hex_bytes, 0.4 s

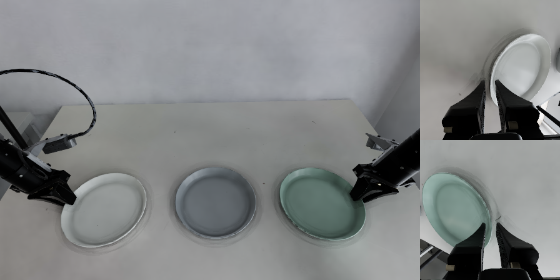R 326 482 301, -36 93 -6, 93 37 7, 22. L -328 477 296, 37 93 0, 92 -37 -10, 21. Camera 507, -1 71 71, 100 2 0

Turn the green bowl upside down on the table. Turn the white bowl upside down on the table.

80D80D8218057E8807C468047F58187F47F7803C2C
